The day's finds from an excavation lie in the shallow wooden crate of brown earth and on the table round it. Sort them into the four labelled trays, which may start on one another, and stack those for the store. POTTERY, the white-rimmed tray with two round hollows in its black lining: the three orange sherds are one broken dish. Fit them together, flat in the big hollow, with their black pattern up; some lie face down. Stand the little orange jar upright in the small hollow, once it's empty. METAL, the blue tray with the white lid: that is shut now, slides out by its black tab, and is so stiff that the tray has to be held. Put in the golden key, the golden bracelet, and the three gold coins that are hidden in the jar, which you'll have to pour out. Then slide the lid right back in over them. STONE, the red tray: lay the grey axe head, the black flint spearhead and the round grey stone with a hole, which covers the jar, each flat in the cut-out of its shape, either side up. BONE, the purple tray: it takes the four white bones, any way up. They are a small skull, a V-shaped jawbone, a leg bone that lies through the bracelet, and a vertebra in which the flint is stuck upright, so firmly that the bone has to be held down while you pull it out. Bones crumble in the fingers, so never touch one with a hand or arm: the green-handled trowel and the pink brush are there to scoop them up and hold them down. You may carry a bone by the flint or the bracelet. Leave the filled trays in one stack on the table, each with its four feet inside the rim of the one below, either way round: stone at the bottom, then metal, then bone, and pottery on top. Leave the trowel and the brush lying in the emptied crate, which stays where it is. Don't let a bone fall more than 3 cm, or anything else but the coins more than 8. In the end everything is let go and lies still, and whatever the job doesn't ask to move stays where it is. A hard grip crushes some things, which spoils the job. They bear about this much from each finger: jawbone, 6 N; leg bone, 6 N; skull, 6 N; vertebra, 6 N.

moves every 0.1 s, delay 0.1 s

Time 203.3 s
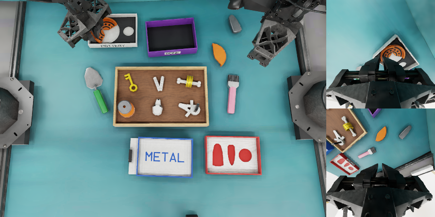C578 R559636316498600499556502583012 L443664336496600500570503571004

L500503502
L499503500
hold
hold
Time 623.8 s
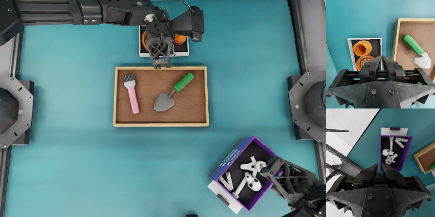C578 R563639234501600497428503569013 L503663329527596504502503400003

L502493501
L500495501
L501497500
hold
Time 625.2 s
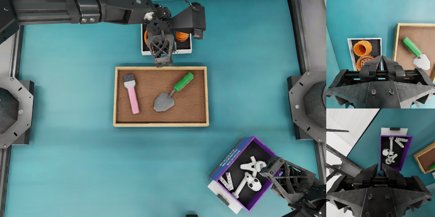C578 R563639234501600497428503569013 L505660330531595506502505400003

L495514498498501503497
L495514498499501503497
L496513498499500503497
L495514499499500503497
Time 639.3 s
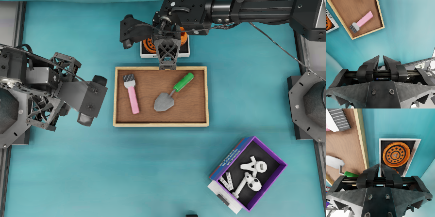C578 R501667327498600498500502600003 L446633285504600503469504405012

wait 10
R501498500
R500494500
R501484500
R500473500
R503460494501499501498
R504450488502497503498
R510454478502494504498
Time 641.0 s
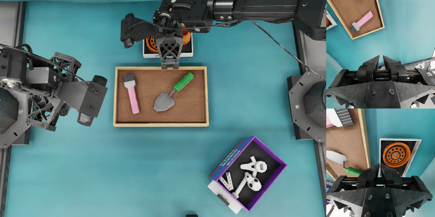C578 R503662325501600496499504600003 L446633285504600503469504405012

R516466468501492503498
R517475469501492502498
R518480468501491502498
R519482466501491502498
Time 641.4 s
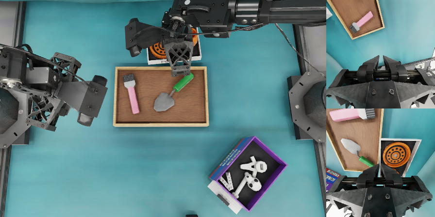C578 R508653316500600496491504600003 L446633285504600503469504405012

R521483464501491503498
R514487474501493503498
R515489475501493502498
R518489473501493502498
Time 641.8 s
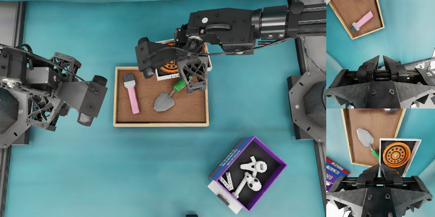C578 R515650305500600496482503598003 L446633285504600503469504405012

R521488467501491502498
R514489474501493502498
R515490475501493502498
R518490473501493502498
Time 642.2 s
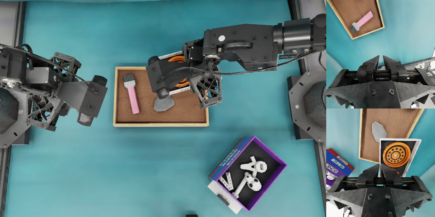C578 R520648296500600497473503596003 L446633285504600503469504405012

R522489467501492502498
R515491475500494501498
R516492476500494501498
R519492474501494501498
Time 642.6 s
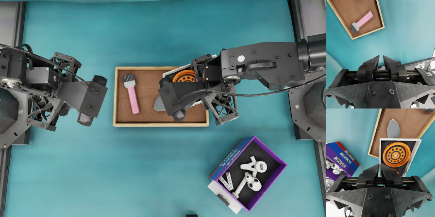C578 R526646286500600496465503593003 L446633285504600503469504405012

R522490466501492501498
R516493474501493501498
R517493476500494501498
R520493475500494501498
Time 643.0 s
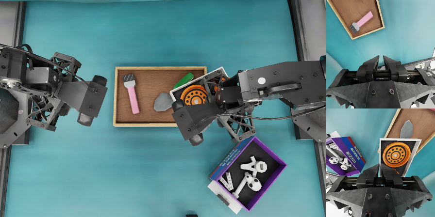C578 R532644276500600496457503590003 L446633285504600503469504405012

R523492468500492501498
R517494475501494500498
R517494476501494500498
R519494474500494500498
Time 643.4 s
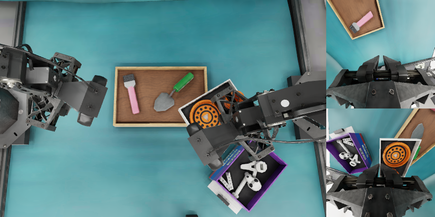C578 R538641267500600496450503586003 L446633285504600503469504405012

R523493467500492501498
R517495476500494501498
R517495476501494501498
R519494475501494500498
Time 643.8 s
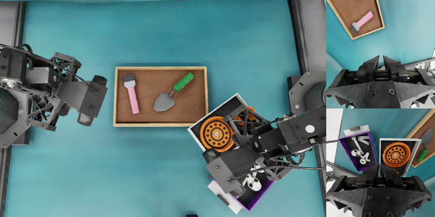C578 R544639257499600496443503582003 L446633285504600503469504405012

R524493467501491500498
R517495477500494501498
R515496480500495501498
R514497482500496500498
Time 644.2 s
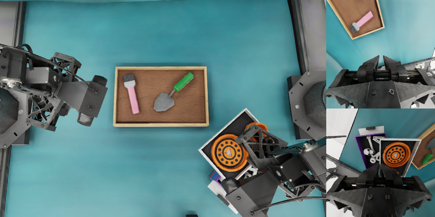C578 R551638247500600496436503577003 L446633285504600503469504405012

R515497480501495500498
R513497482501495501498
R508496486500496501498
R505498489
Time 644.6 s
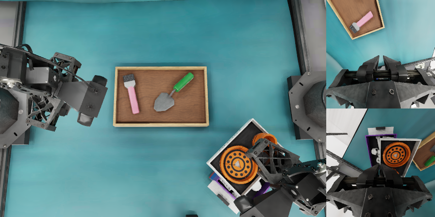C578 R556637241501600497432503573003 L446633285504600503469504405012

R503498490500498502498
R503498490
R503499490499498502498
R501499491
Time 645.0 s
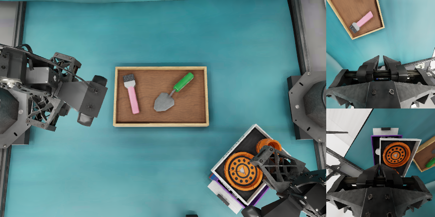C578 R558637238501600497430503571003 L446633285504600503469504405012

R500499493500499501498
R501502495
R500503496
R498503497
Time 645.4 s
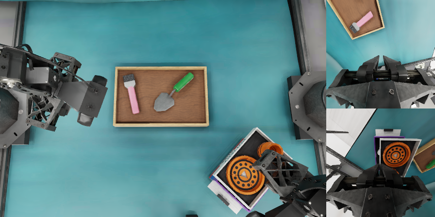C578 R559638237501600496429503570003 L446633285504600503469504405012

R498503498
R498502499
R498502499
R499502498
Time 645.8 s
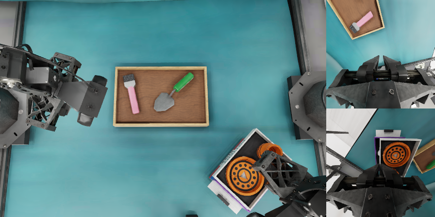C578 R559638236500600496429503570003 L446633285504600503469504405012

R499502499
hold
hold
hold
